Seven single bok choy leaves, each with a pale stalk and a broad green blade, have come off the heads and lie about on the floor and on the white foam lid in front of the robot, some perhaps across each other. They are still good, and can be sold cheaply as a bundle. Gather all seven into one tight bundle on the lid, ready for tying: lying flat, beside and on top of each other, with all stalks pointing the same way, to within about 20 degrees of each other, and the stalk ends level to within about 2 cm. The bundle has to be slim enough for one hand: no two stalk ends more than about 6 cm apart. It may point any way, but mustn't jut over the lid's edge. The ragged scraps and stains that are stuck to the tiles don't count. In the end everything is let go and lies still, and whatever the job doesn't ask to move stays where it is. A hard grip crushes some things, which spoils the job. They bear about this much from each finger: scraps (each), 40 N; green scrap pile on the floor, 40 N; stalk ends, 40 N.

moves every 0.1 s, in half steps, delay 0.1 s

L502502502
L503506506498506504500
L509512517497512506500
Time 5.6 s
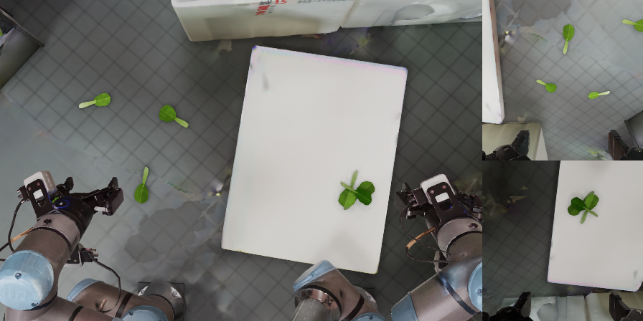C586 R582729245502589546400500503087 L411727246501586550400501501088

L514522527495520512500
L521530538493528515500
L526540548492536519500
L531550559490544523500
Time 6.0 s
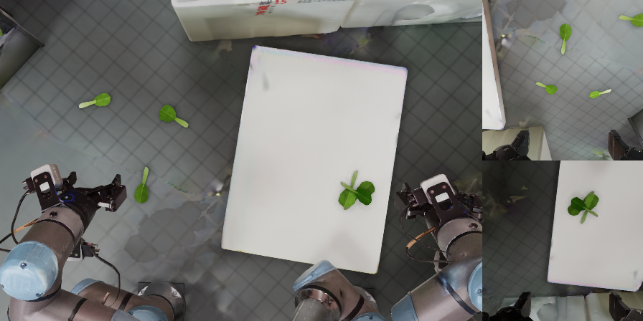C586 R582729245502589546400500503087 L413730249501588548401496510088

L536562567488554525500
L542574576485560529500
L545586580483568531500
L547596584483572533500
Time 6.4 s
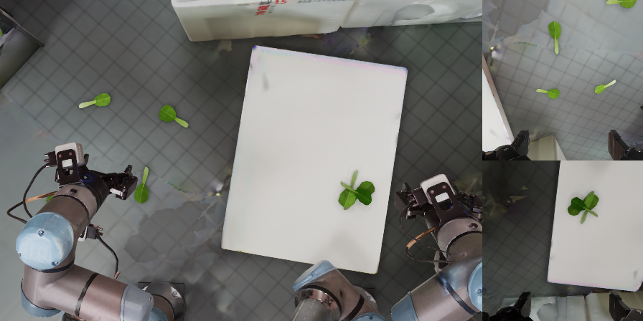C586 R582729245502589546400500503087 L417738258502590543407486533088

L549606587481578532500
L551616587481582532500
L551626587479588532500
L551634583479590530500
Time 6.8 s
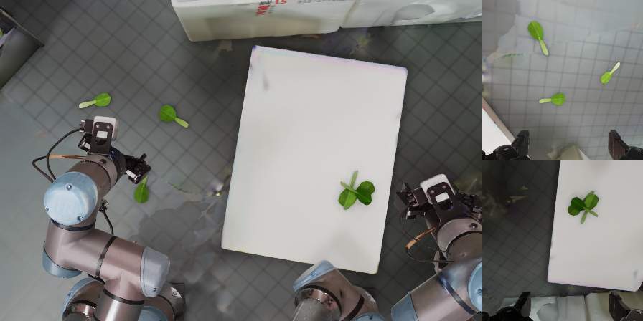C586 R582729245502589546400500503087 L423751268502594535425478562088

L551642581479592528500
L550648575480594526500
L548652570478594524500
L545658562478594522500
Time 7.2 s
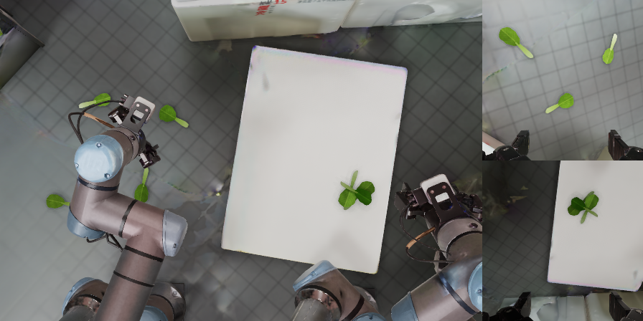C586 R582729245502589546400500503087 L429768278502597525457478587088

L541660556478594520500
L538658550478592518500
L536656543481590514500
L533652535481586512500
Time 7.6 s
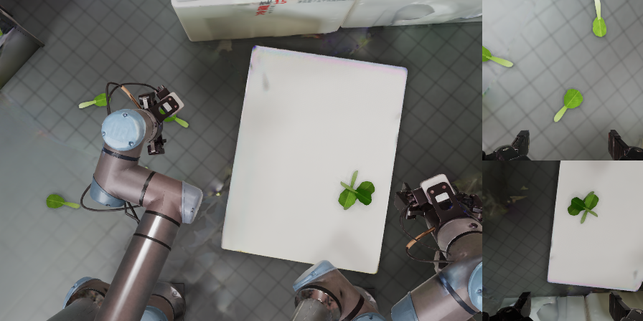C586 R582729245502589546400500503087 L434787284501599515495485599088

L530646529481582510500
L526638522483576509500
L523628516483570507500
L519616512486562505500
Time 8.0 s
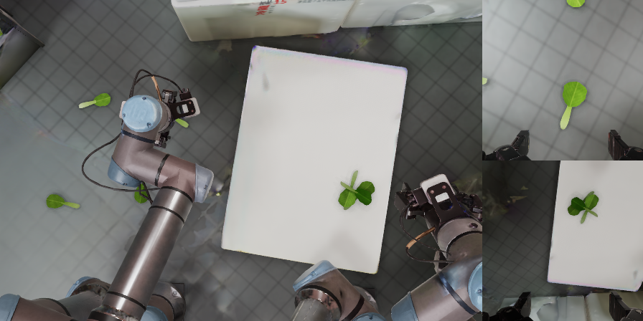C586 R582729245502589546400500503087 L437805287501600507529493595088

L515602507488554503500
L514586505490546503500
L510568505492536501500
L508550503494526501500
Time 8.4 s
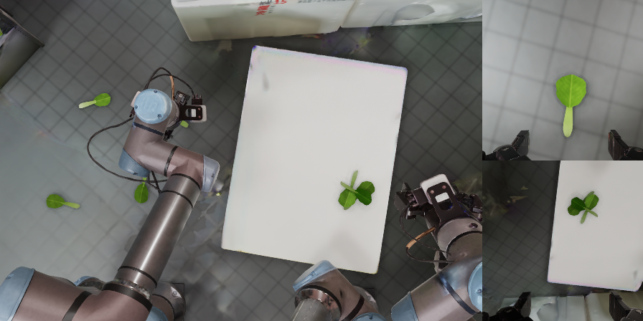C586 R582729245502589546400500503087 L439817288500600502549498587088

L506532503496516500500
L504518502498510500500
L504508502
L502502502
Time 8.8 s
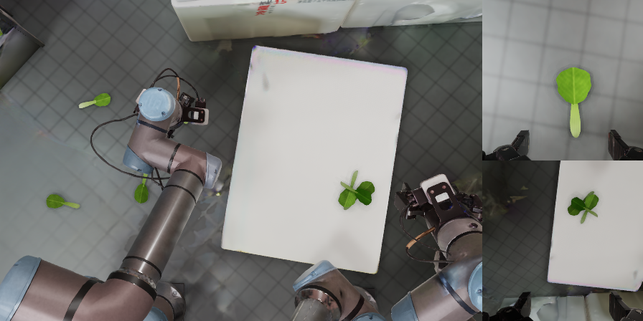C586 R582729245502589546400500503087 L439820288500600500555500584088

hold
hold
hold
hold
